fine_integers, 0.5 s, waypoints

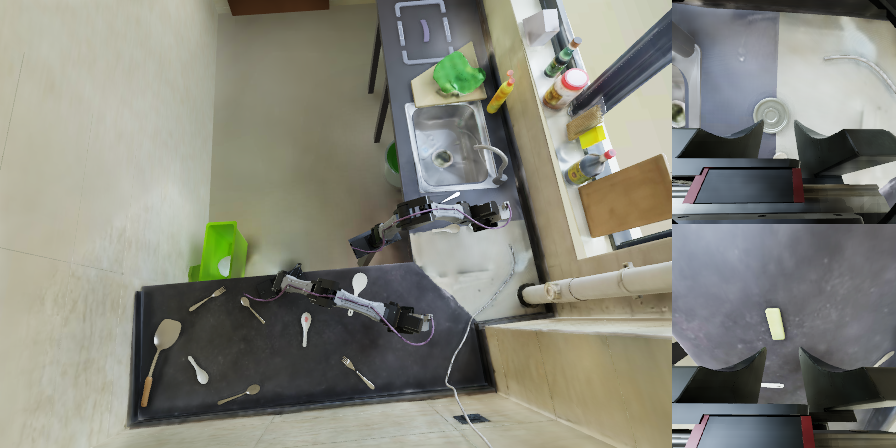R 344 148 83, 20 32 -93, 86 -51 1, 52. L 134 677 100, 22 69 -69, 95 -30 1, 49. Camera 242 -78 1632, -23 11 -97, 42 91 0
34435,14767,8313,-25289,-14512,-5016,5170,13352,67677,9966,-20384,-15014,-8773,4895

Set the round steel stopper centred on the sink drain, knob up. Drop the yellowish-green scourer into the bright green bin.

34341,15969,7169,-24728,-15193,-4941,5144,12239,68229,8458,-20049,-15444,-8298,4876
